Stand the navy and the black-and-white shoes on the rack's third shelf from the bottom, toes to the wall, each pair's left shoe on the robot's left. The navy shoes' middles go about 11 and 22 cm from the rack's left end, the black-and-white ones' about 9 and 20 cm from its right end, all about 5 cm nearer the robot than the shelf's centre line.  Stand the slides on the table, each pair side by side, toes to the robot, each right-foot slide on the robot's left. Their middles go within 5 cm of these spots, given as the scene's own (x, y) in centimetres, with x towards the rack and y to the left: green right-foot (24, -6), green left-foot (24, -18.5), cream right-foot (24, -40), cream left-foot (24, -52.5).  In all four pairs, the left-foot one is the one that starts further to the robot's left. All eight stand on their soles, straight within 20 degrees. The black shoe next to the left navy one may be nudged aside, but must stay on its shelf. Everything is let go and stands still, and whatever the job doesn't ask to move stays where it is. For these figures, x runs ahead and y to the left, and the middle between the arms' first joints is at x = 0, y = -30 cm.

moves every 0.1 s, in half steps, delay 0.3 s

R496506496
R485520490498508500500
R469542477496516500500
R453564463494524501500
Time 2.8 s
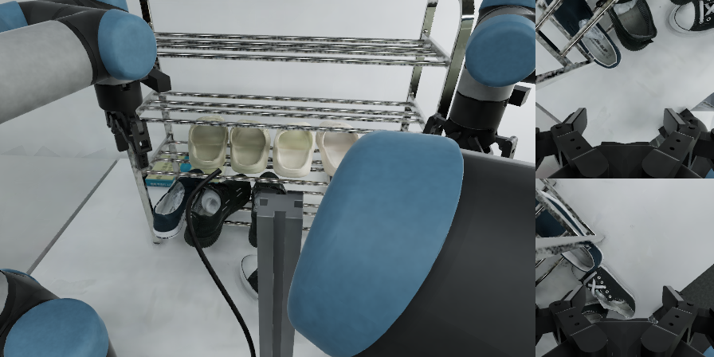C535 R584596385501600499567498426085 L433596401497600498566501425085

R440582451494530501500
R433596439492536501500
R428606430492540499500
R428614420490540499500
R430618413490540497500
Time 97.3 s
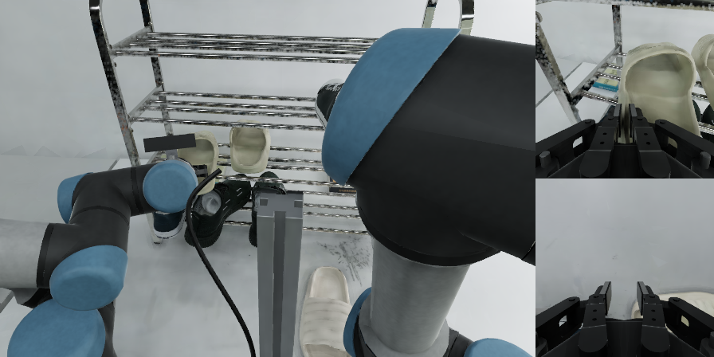C535 R603633390500600500488500401030 L448614420479547586597500524008

L503498492
L503498490
L501496494
L502496496500500498526
L502496498500500498526
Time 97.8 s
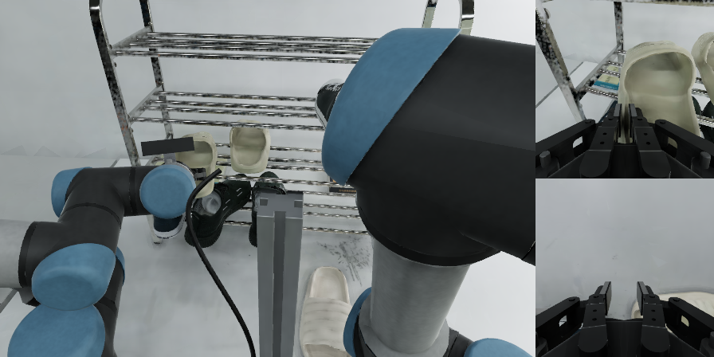C535 R603633390500600500488500401030 L448614418479547586597501524008

L504498500500500498526
L504496500500500500514
L504484500
L500474500
L500468500
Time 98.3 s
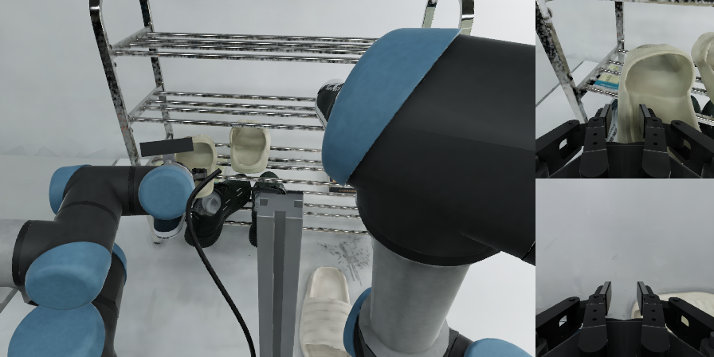C535 R603633390500600500488500401030 L448614417479547586597500524034

L500476500
L500486500
L500496502
hold
hold
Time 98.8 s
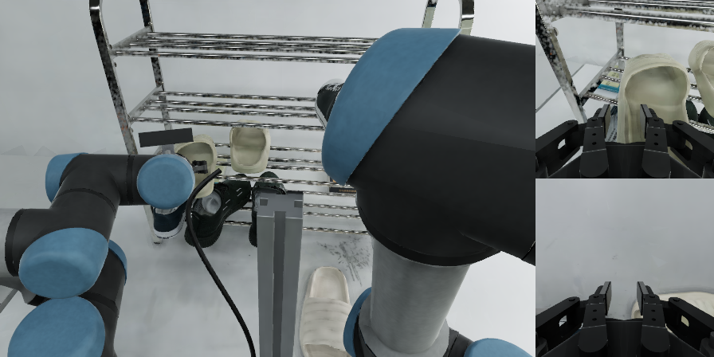C535 R603633390500600500488500401030 L448609417479547586597500524034

hold
hold
L497500510490498501500
L494500521478496503500
L493500523478496503500
L493502523478496504500
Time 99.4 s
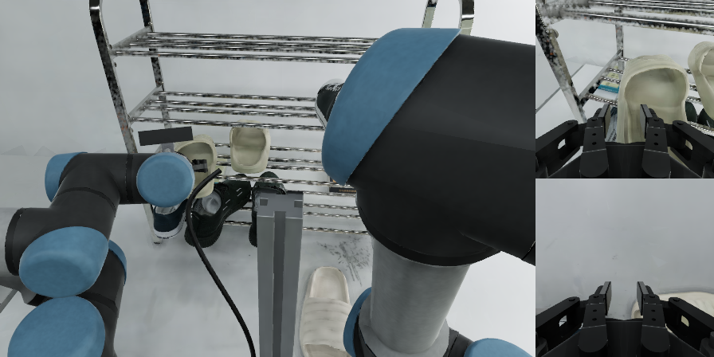C535 R603633390500600500488500401030 L448609417479548585597500524034

L493500525476496505500
L495500523478496504500
L495500523478496503500
L495500525476494503500
L495500525478496503500
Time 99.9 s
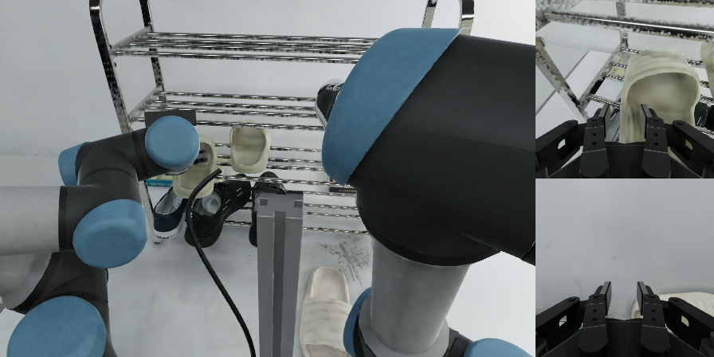C535 R603633390500600500488500401030 L446609423474563574596508527034

L495500523478496503500
L493500523478496503500
L493498523478494503500
L494508519488498501500
L494514515
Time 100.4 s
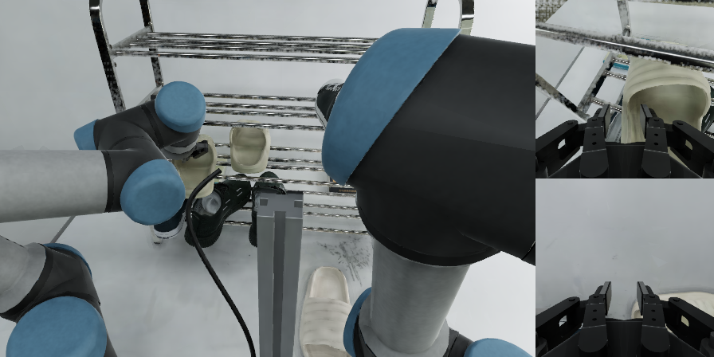C535 R603633390500600500488500401030 L445609428470573561595515528034

L494518515
L495512509
L497512506
L494512505
L495514507
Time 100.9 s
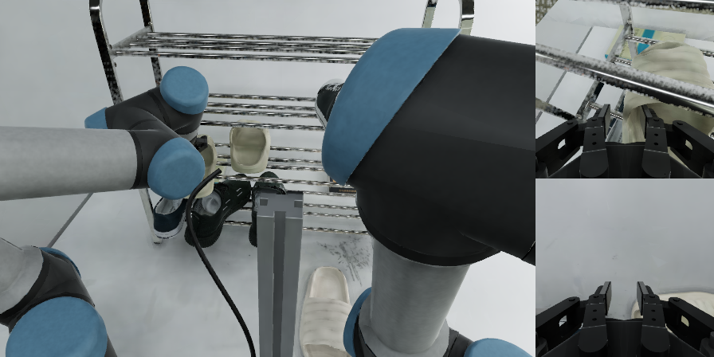C535 R603633390500600500488500401030 L443611431470576557594517528034

L494512505
L498510502498500500466
L498508500498500500466
L498506500500500502468
L498502500500500502484
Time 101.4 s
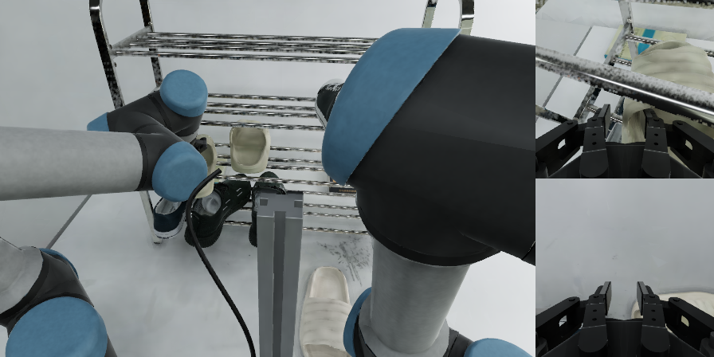C535 R603633390500600500488500401030 L443613433470576557594517528032

L500502500500500500488
L500502500500500500488
L502490496500500500488
L501480492
L503470488
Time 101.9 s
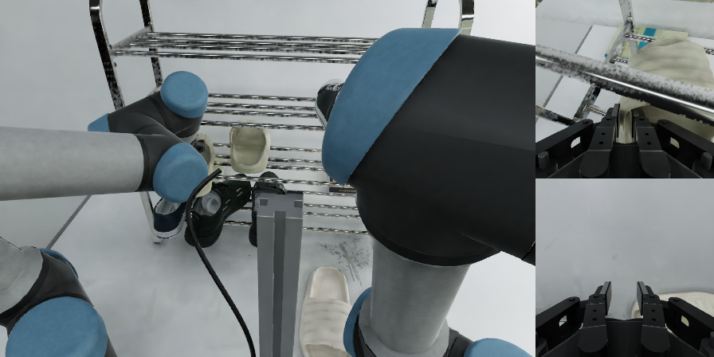C535 R603633390500600500488500401030 L442613433470577557594517528012

L503468490
L503476494
L502486498
L502494500
L502494500
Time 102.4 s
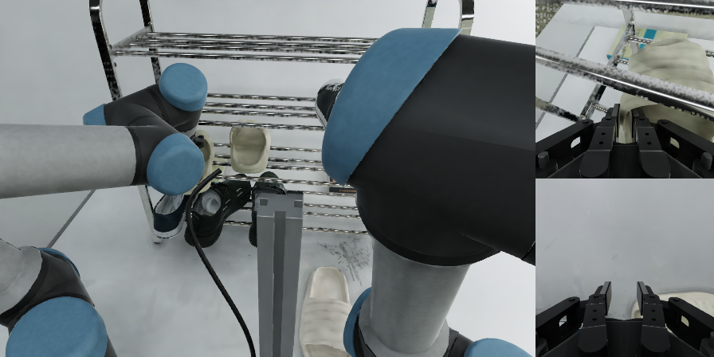C535 R603633390500600500488500401030 L443609431469577556594518528012

L502494500
L500494502
L500496502
hold
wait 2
L502500496
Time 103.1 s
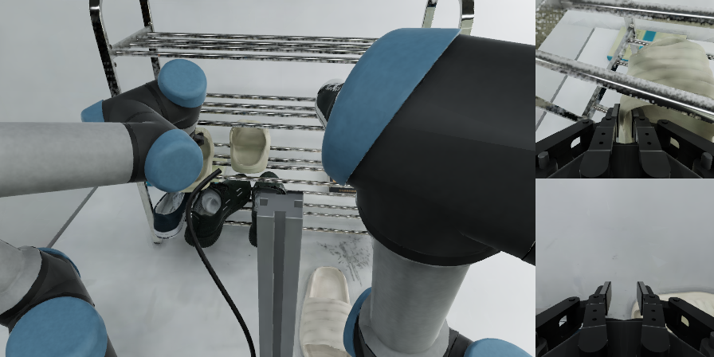C535 R603633390500600500488500401030 L443608431469576557594517528012

L506500485498498498490
L513502470
L517502454496494496490
L519502437495494494490
L516502426493490495490
L511502416494490497490
L502502413494488499490
L492500410496488498490
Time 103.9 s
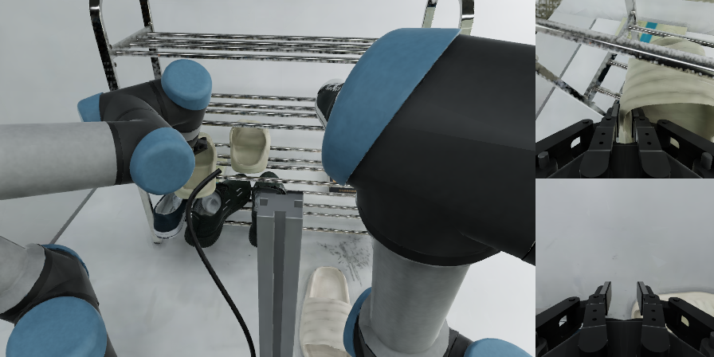C535 R603633390500600500488500401030 L446608420469579553594515532012

L480496412498486500490
L468494417500484502490
L459492426502484504490
L453492437507486505490
L450492447509488505490
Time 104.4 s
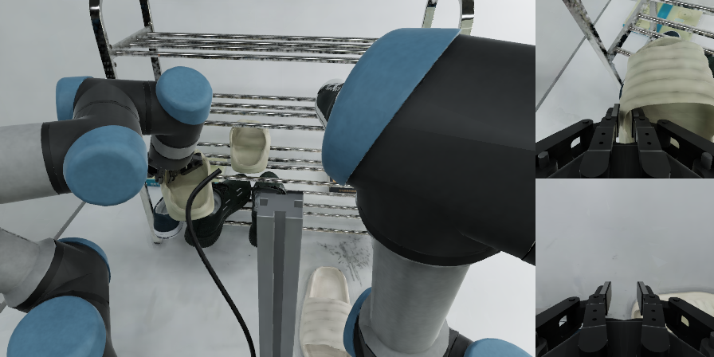C535 R603633390500600500488500401030 L443607400464580547590517541012

L449492458509488505490
L452492467508490503490
L459492477508490503490
L468492486506494503490
L481496492504496502490
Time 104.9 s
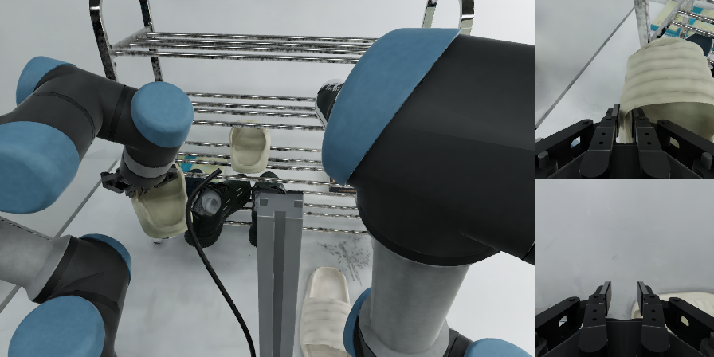C535 R603633390500600500488500401030 L432606389456576548584518551012

L490498497
hold
hold
hold
hold
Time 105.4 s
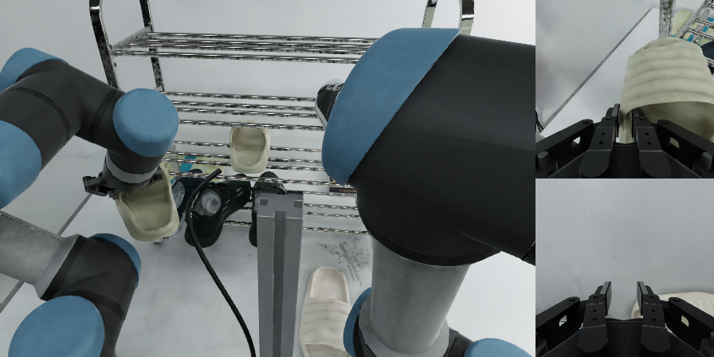C535 R603633390500600500488500401030 L428604387454574549583516554012

L502504498500498500490
L507508493500490496490
L514516484499480492490
L521526475498470486490
L531536468498460484490
L540544463498450480490
L550552460498442480490
L556558457497434478490
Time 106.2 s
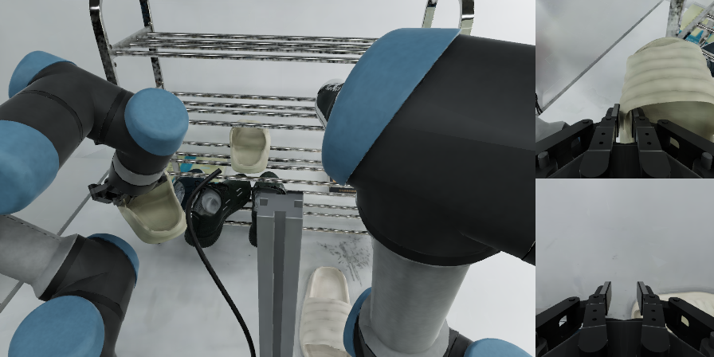C535 R603633390500600500488500401030 L431608383452578541574510566012

L563566456497428478490
L569570456497422478490
L576574457497416478490
L580576461496412480490
L583580466494410485490
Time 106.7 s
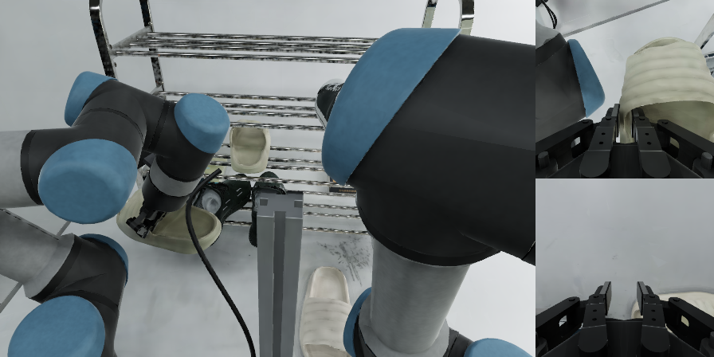C535 R603633390500600500488500401030 L445621374453587514532502595012

L585580472492410487490
L584580476491408491490
L583576482489408491490
L579574487487412495490
L576568493485414496490
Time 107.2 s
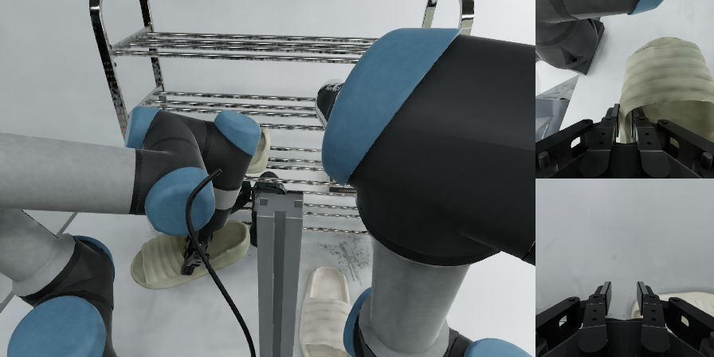C535 R603633390500600500488500401030 L464638366468593481464506593012

L568564498484420500490
L561556503482424500490
L553552506482432502490
L545544507482438500490
L537540508482446502490
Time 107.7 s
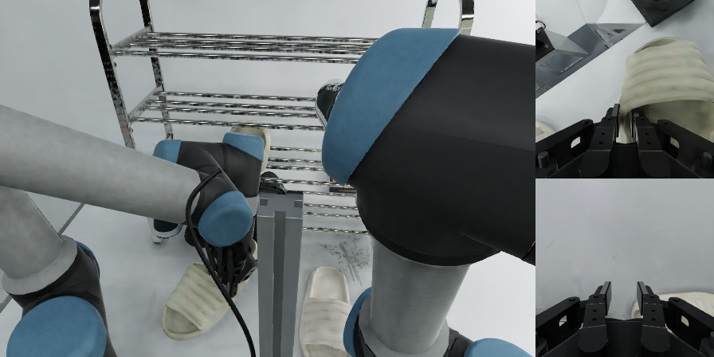C535 R603633390500600500488500401030 L481652365492590457415516550012

L529532507484454502490
L523526505486464502490
L515518504488474501490
L508512503492484501490
L502508500496492502490
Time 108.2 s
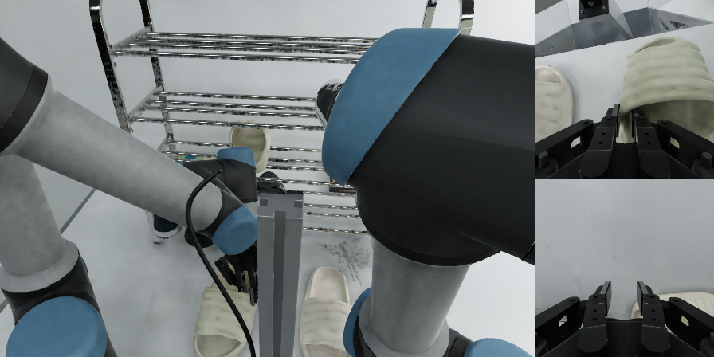C535 R603633390500600500488500401030 L491660367512584447402520509012

L500504500
L498504498
L498504498
L498504498
hold
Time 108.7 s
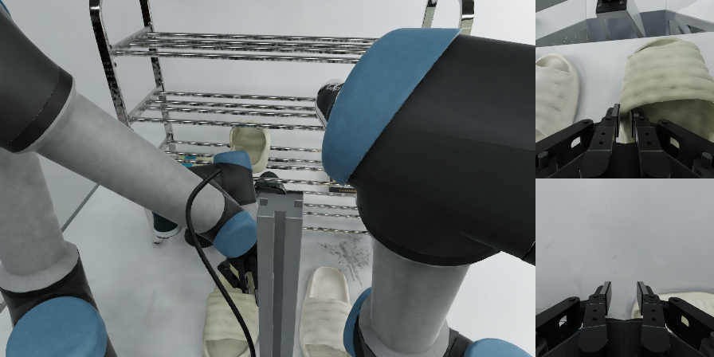C535 R603633390500600500488500401030 L492661367515582445402519502012

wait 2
L498512500
L500524500
L500532500
L500526500
L498520500
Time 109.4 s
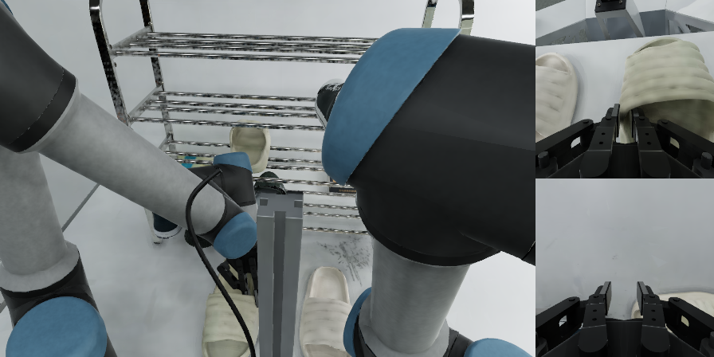C535 R603633390500600500488500401030 L492663367515582445402519502012

L498514500
L498512498
L500506498500500500518
L498504500500500500518
L498502500500502500518
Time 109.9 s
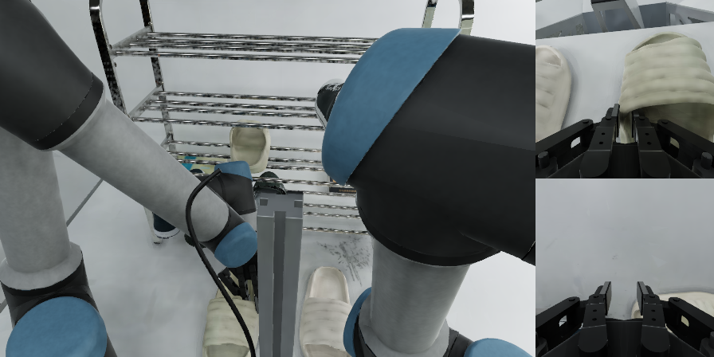C535 R603633390500600500488500401030 L492667367515582445402519502012

L498502500500502500509
L499496510
L500492520
L500492518
L499486512504498500500
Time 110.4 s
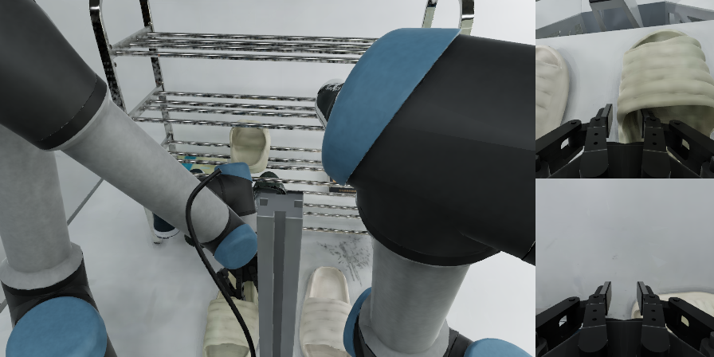C535 R603633390500600500488500401030 L491668367515582445402519502030

L499478510508498499500
L498468514510498499500
L497470512510500499500
L499468512510498499500
L499468512510498499500
